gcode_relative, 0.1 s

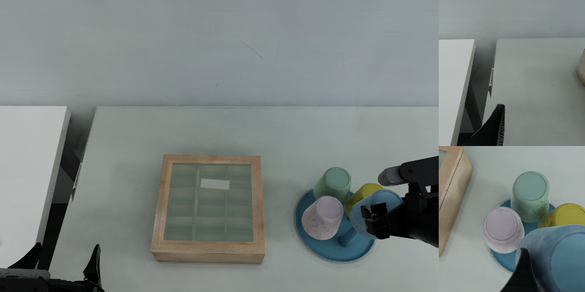R 221 -277 223, 54 12 -83, 20 -98 -1, 61. L 174 286 156, 94 -2 -33, -4 -100 -5, 100. Camera 3 5 763, 55 0 -84, -1 -100 -1

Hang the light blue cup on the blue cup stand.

T1 G91 G1 X0.1 Y0.1 Z-2.9 A0.0 B0.0 C0.0 S47.7
